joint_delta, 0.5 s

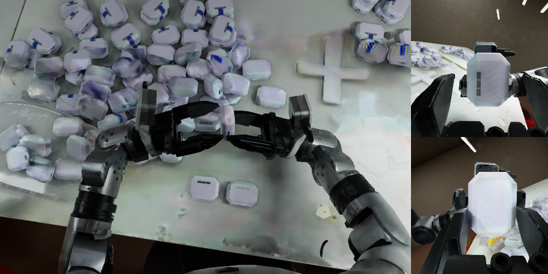R joints -30 -33 37 32 76 -10 76, 269 -42 151, 17 92 35, 92 -1 -40, 43. L joints -30 22 -14 14 -47 20 -67, 276 -13 165, 9 -97 23, -91 1 41, 63. Camera 83 15 732, 28 -2 -96, -8 -100 0

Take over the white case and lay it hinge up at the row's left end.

R500500500500500500500457 L494486492489503506522501
